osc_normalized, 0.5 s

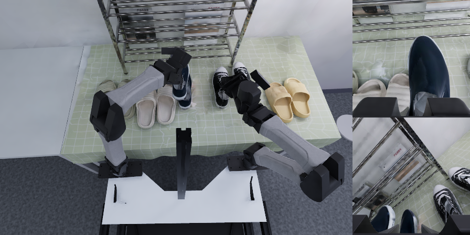R 310 -192 222, 98 -2 -20, -15 -73 -67, 38. L 366 37 175, 72 -2 -70, -5 -100 -3, 7. Camera -190 43 879, 45 -1 -89, -5 -100 -1

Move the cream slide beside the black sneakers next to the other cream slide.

[0.012, -0.209, 0.032, 0.020, -0.024, -0.074, -0.01, 0.034, -0.363, -0.012, -0.012, -0.025, -0.018, 1.00]
